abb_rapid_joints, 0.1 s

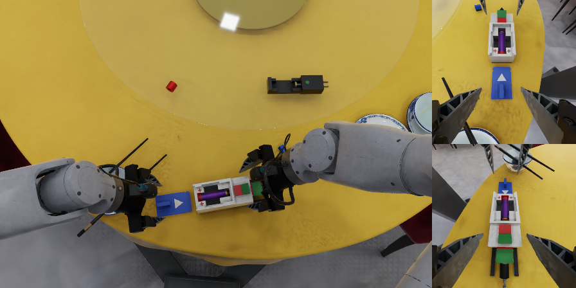R joints 11 -55 -66 -95 57 -16 26, 319 -101 66, -13 57 -81, 97 23 1, 77. L joints 35 -25 9 -116 -40 30 -16, 273 96 51, 11 -49 -86, -97 -23 1, 73. Camera 130 -48 940, 31 3 -95, 8 -100 0
T_ROB_R: MoveAbsJ [10.9,-55.2,-66.3,-94.5,56.8,-16.1,25.5], vmax, fine, tool0;
T_ROB_R: g_MoveTo 77.3;
T_ROB_L: MoveAbsJ [34.7,-24.9,9.4,-116.5,-40.4,29.8,-15.7], vmax, fine, tool0;
T_ROB_L: g_MoveTo 72.9;

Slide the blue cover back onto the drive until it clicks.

T_ROB_R: MoveAbsJ [9.3,-55.8,-66.1,-93.2,56.5,-16.6,24.9], vmax, fine, tool0;
T_ROB_R: g_MoveTo 77.5;
T_ROB_L: g_MoveTo 73.8;
